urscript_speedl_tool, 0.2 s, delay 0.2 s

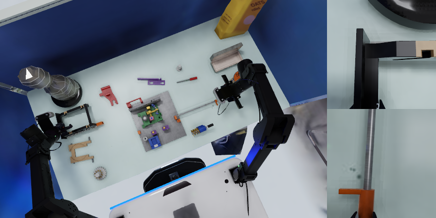R 280 927 194, -40 88 -25, -38 9 92, 13. L -496 944 63, -8 86 50, 94 -11 33, 16. Camera 968, 0 99 15, 100 0 0

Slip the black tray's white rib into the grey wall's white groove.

speedl(in_tool([0.000, 0.000, 0.000, 0.00, 0.00, 0.00]), a=5) # right
rq_move(255) # right
speedl(in_tool([0.036, 0.028, -0.080, 0.00, -0.01, 0.00]), a=5) # left
rq_move(255) # left
